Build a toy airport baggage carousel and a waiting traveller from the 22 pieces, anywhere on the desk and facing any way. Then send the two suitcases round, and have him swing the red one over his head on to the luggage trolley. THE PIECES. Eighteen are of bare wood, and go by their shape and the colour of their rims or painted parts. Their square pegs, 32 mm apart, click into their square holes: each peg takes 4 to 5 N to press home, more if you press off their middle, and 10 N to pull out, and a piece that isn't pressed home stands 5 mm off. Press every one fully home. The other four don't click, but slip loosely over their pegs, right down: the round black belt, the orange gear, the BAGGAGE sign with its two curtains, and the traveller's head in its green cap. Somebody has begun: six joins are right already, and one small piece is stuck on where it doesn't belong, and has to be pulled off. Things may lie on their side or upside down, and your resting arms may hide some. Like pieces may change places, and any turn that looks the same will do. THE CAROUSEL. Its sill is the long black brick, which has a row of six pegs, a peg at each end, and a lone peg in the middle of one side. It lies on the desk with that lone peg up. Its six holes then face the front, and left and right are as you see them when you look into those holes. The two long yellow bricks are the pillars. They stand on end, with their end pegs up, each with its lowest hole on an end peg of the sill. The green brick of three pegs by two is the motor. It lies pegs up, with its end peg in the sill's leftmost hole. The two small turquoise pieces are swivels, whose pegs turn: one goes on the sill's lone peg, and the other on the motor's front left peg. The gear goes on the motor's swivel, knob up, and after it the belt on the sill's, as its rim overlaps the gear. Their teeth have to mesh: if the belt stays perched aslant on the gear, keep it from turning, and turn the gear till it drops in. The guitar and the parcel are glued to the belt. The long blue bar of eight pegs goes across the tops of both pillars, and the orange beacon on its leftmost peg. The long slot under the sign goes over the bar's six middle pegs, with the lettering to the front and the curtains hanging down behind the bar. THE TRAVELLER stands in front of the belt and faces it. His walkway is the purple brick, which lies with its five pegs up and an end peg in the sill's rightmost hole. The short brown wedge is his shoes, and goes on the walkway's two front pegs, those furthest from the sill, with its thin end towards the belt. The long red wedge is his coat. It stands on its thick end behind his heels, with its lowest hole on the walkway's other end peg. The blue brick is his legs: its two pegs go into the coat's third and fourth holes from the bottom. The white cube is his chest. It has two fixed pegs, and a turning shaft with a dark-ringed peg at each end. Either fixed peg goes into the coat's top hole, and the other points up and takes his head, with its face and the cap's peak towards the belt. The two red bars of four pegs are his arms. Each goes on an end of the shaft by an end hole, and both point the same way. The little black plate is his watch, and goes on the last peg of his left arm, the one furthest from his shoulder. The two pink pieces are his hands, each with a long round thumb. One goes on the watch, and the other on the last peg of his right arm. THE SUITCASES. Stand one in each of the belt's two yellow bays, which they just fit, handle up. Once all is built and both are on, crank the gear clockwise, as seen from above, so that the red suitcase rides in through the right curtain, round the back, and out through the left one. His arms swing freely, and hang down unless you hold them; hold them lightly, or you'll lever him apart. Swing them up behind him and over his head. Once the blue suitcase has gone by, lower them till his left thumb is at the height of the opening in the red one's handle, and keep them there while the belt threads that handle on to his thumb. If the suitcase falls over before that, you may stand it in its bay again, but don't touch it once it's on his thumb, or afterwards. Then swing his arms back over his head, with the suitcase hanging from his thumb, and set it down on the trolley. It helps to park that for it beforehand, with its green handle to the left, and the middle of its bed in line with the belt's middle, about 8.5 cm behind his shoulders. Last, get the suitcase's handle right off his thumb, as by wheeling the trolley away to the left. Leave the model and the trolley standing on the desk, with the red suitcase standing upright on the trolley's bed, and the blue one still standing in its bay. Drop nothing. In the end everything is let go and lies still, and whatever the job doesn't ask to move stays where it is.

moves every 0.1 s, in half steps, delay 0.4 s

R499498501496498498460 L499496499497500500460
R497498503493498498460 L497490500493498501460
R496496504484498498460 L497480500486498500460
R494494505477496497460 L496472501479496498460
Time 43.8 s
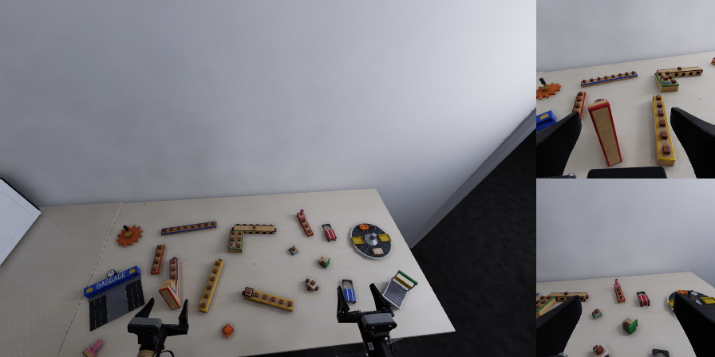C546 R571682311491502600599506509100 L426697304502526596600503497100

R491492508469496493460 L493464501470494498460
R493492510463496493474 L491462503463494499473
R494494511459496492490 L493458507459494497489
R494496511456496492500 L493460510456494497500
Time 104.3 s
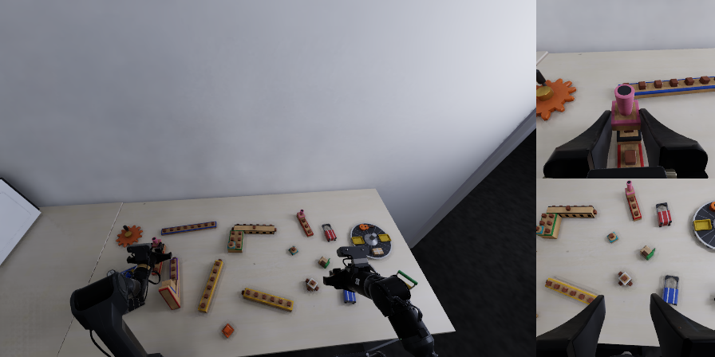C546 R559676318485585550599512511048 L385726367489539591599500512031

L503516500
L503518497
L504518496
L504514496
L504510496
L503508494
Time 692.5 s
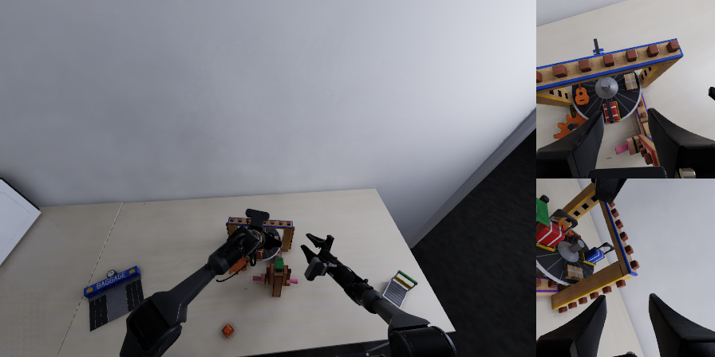C546 R538689353443518580531414541045 L500685351524584549595490470049

L505518421493528487500
L504518419496526484500
L501518419498524483500
L501520419498524483500
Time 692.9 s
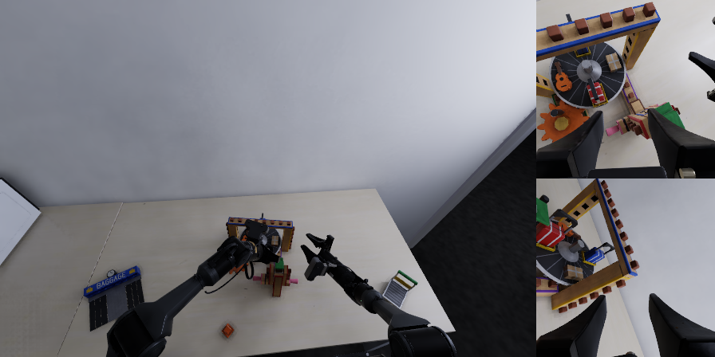C546 R538689353443518580531414541045 L500689338536584540589482457049

L498524419499520482500
L495526419501518480500
L494526423501516480500
L502522429503516477500
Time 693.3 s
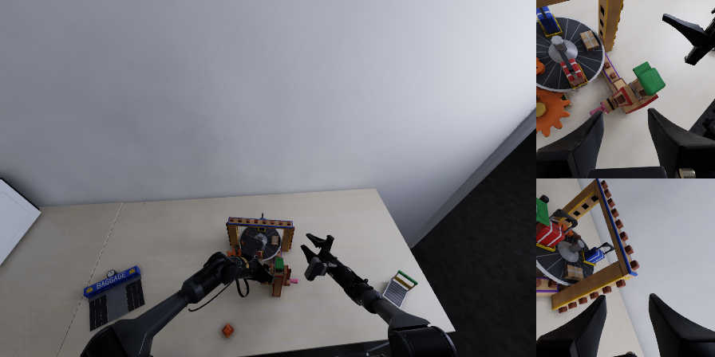C546 R538689353443518580531414541045 L500692325548582532580474447049

L509516431506516475500
L512512442509514475500
L508510454511510476500
L495522463512502483500
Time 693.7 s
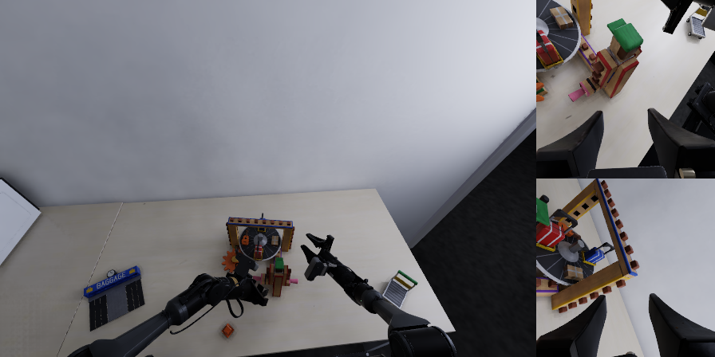C546 R538689353443518580531414541045 L498697311559576526572465440049

L484534468513496490500
L470552474511492503500
L461562479508492512500
L457566480507492516500
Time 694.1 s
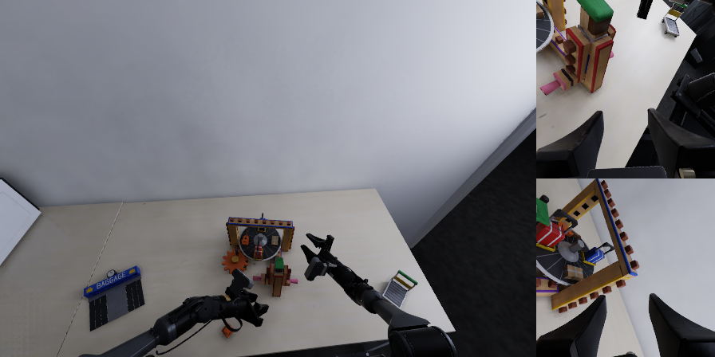C546 R538689353443518580531414541045 L499700301570566526563458434049

L454568480506492521500
L452568482506494524500
L451568483505492526500
L445566483506494527500
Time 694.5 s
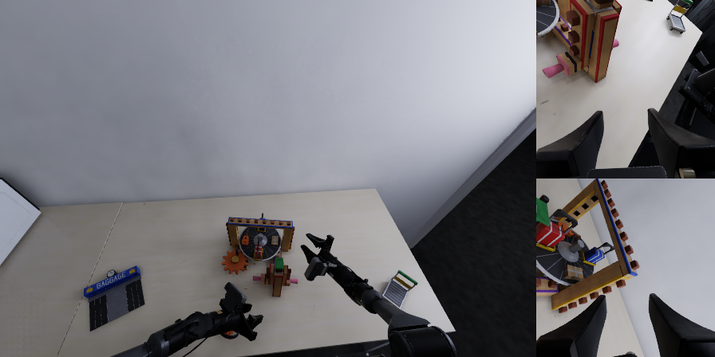C546 R538689353443518580531414541045 L493709297566567532568464436049

L442564486509494527500
L445558488508496526500
L461542493508498520500
L468532495507502519500
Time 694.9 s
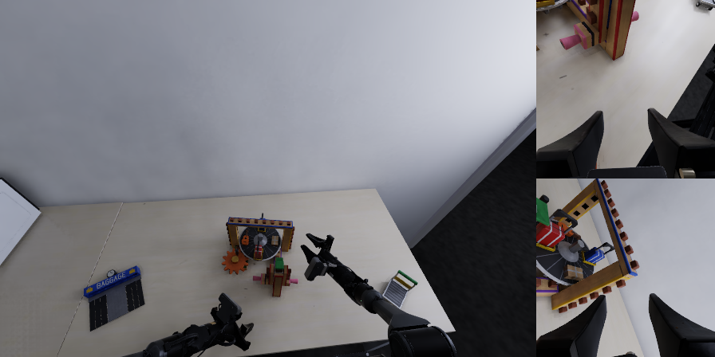C546 R538689353443518580531414541045 L485719294555574538575476438049

L469528496505502517500
L469528496505502517500
L470526495504500516500
L475522496501500513500
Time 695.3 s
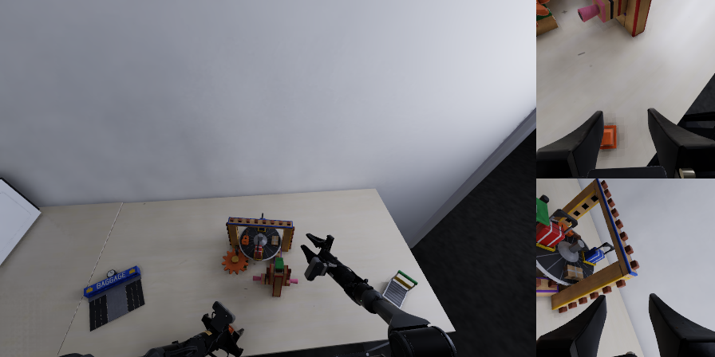C546 R538689353443518580531414541045 L477726292546578543578488439049

L477520497500500511500
L480520497500500511500
L484520498501500510500
L489522497500500508500
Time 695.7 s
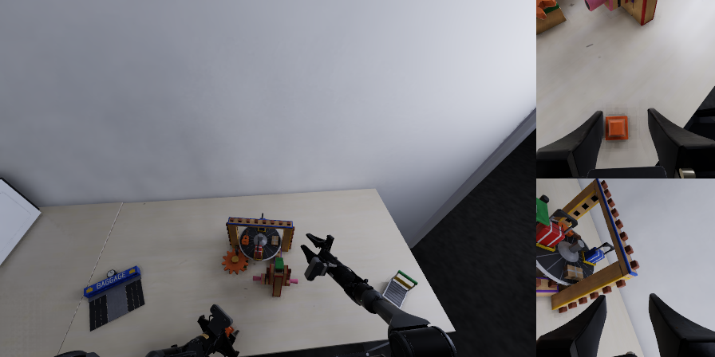C546 R538689353443518580531414541045 L473729292540580545579495439049

L492520497
L496516496
L497512497
L497508497
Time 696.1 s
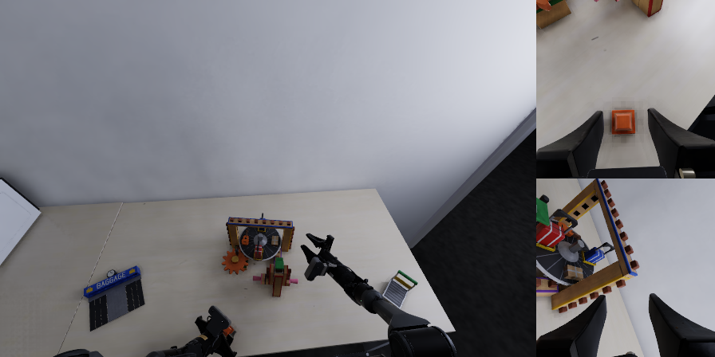C546 R538689353443518580531414541045 L470731292537581546580498440049

L496508498
L496508498500504506500
L496508498
L496508498
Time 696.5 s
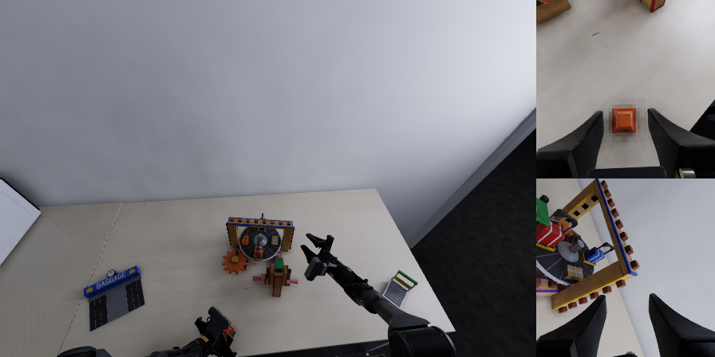C546 R538689353443518580531414541045 L470732292537581546580498440049

L496508498
L496508498
L496508498
L496508498
L496508498
L496508498
L496508498
L496506498
L496506498
L499504499
L499504499
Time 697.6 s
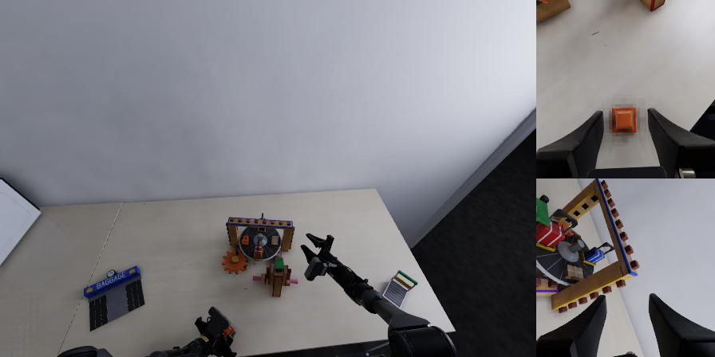C546 R538689353443518580531414541045 L470732292537581546580498440049

L499504499
L499504499
L499504499
L499504499
L499504499
L499504499
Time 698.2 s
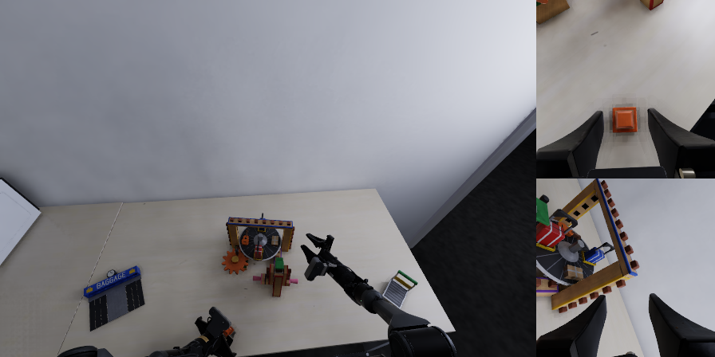C546 R538689353443518580531414541045 L470732292536581546579499438049

L499504499
hold
L500518500
L501532504
L503538503500500497500
L506534503
L506524503
L504516504
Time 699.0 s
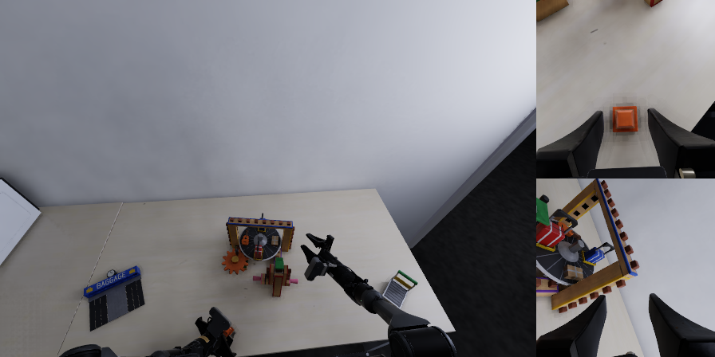C546 R538689353443518580531414541045 L470735292535582545579500438049

L500510503
L499506501
L497504503
L496502501
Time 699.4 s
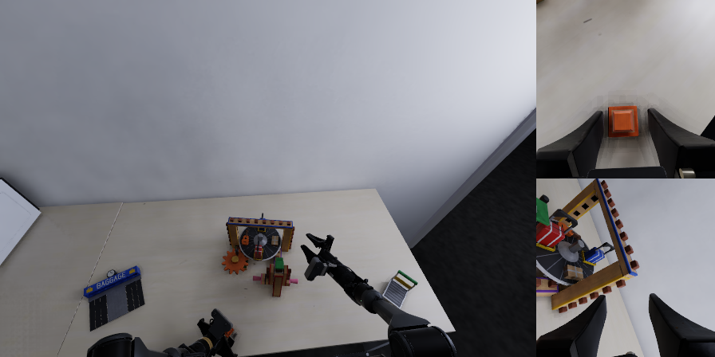C546 R538689353443518580531414541045 L471740292537581545578499438049

hold
L496502501
L496502501499500501470
L496502501500500500470
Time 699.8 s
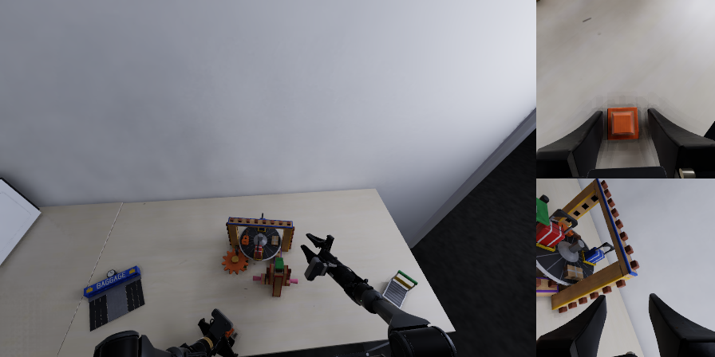C546 R538689353443518580531414541045 L471740292537581545578499438049

L497502500500500500483
L497502500499500501489
L497502500500500503489
L497502500500500503489
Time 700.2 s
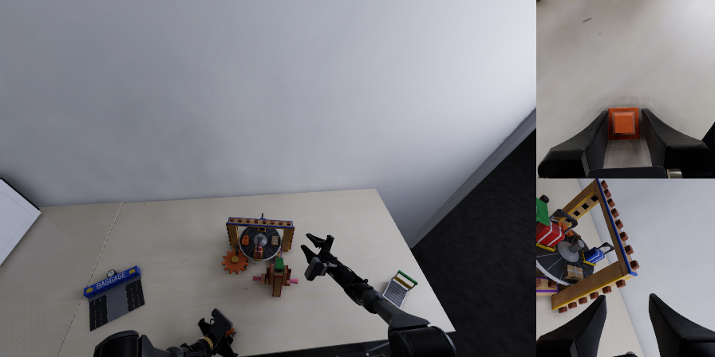C546 R538689353443518580531414541045 L471740292537581545578499438031

L497498500
L497492500
L497484500
L499478501
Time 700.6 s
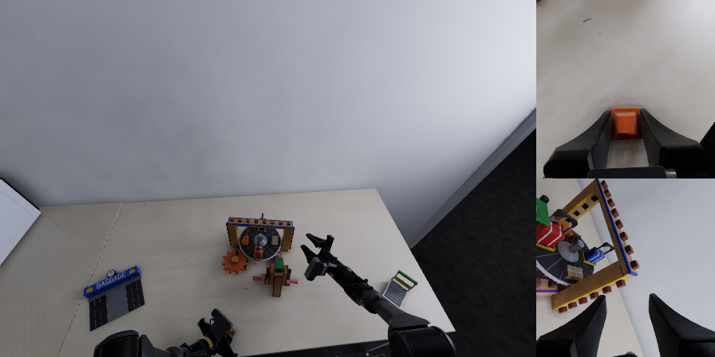C546 R538689353443518580531414541045 L471740292537581545578499438031

L503474503
L504470504500498500490
L539456507495500489490
L575444506489502477490
